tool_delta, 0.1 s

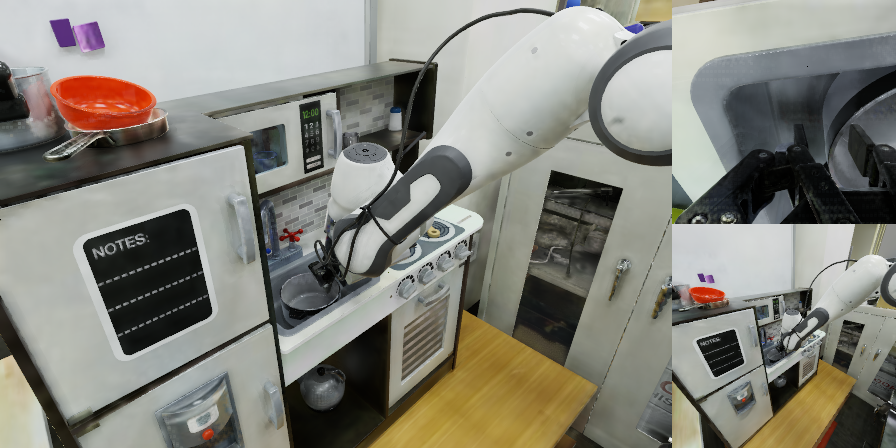R -22 539 717, -17 95 28, -84 1 -55, 36. Camera 518, -2 48 88, 100 4 0

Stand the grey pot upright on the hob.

R500500500500500500496
